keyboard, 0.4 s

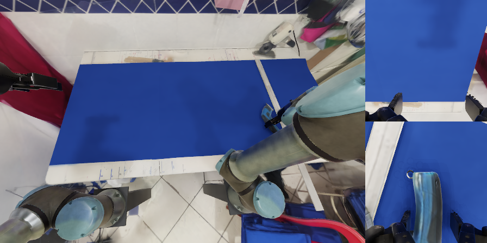R 557 742 322, 0 100 0, -92 0 -39, 58. L -403 352 262, -3 89 46, -100 0 -7, 88. Camera 763, 3 91 41, 100 -4 0

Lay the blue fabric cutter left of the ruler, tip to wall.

R> r87 z29
